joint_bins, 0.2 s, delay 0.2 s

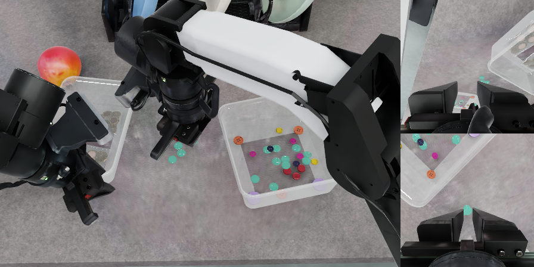R joints 50 127 110 -73 3 -9, 286 22 82, 4 -4 -100, -85 52 -6, 13. L joints -28 63 44 -46 14 31, 199 145 113, 22 -41 -88, 88 47 0, 28. Camera -116 -11 717, 54 3 -84, 0 -100 -3

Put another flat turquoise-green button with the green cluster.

129 134 118 143 128 130 0 128 128 128 128 128 128 79
